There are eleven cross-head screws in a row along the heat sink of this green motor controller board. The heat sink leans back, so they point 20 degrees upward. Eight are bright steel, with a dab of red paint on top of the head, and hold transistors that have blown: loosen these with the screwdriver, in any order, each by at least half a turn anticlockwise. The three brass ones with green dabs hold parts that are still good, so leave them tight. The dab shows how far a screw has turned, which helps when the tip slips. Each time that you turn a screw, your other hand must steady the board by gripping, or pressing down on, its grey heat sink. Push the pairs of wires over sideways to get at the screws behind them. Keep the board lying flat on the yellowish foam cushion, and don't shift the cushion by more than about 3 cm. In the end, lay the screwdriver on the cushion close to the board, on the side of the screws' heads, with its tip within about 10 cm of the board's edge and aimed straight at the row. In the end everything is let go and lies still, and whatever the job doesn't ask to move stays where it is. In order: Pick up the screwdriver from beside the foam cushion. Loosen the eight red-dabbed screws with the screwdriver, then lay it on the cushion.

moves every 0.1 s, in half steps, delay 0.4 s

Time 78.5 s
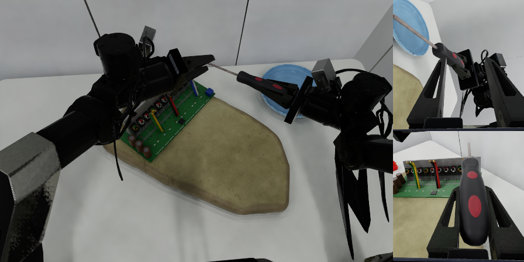C561 R535613342415507552552514584026 L505598344586515548529407477043

R492502499478508500490 L436538514513504531500
R490502499478508500490 L437548512513506531500
R492502499482508500490 L439560508509506531500
R492502497484506500490 L443566507507504529500
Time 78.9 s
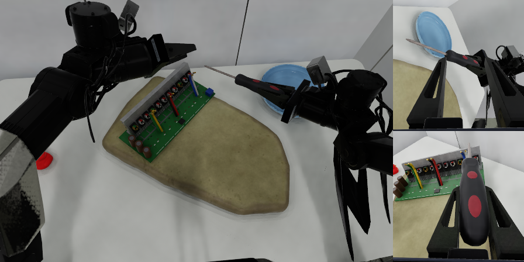C561 R534615342418515555557527578026 L494595347583528549548420463043

R494500497488504499490 L459554504504502520500
R494500497488506499490 L459556506504502520500
R494498499486506501490 L459552506508504521500
R492500497488504501490 L459554508506502519500
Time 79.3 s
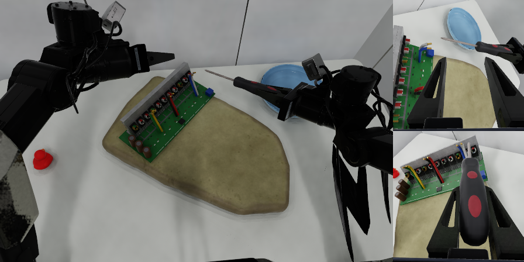C561 R534617342421524557561538569026 L483602349578539549562438452043

R496498500494502499490 L476536504503500512500
R496500498494502499490 L480528502503500510500
R496498500494504499490 L482524502505502511500
R496498500494504499490 L478528504503500510500
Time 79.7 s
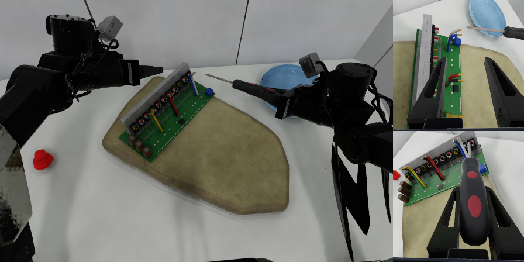C561 R533618342423530557564545563026 L476612350573547550568450447043

R496498498 L482526504501500508500
R496498498498502500490 L486522503501500506500
R496498498496502500490 L486518503501500506500
R496498498 L486518501501500506500
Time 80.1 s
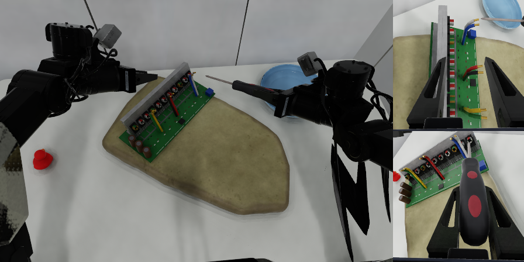C561 R533618342424533557565548559026 L472617351570550551571457444043

R496496500498500500490 L488518503501500506500
R496498500498502500490 L488518503499500506500
L492514501
L494512501
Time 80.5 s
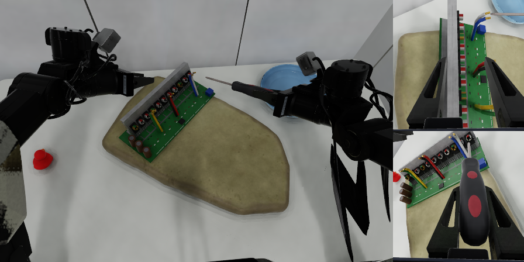C561 R533618342425535557566549557026 L470621352568552552573462443043

L496510500
L498510500
L498510500
L498510500
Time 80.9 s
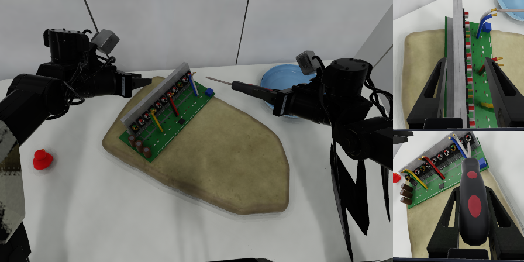C561 R532618342426535557566550556026 L468622352567553553574465442043

L498508500
L498510500
L498508500
L498508500
L498508500
L498508500
L498508500
L498508500
L498506500
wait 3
R499512512485504509490 L511524509
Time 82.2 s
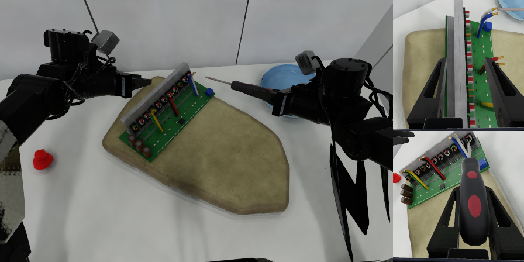C561 R532618342426535557566550556026 L468622352567553553574465442043

R498524524472508519490 L527544517
R489526527470510521490 L533560515498500500495
R482524522472510517490 L533562507496500500495
R485510515485506511490 L520540502
R483504514487506511490 L514530495
R483506514483508514490 L515528493
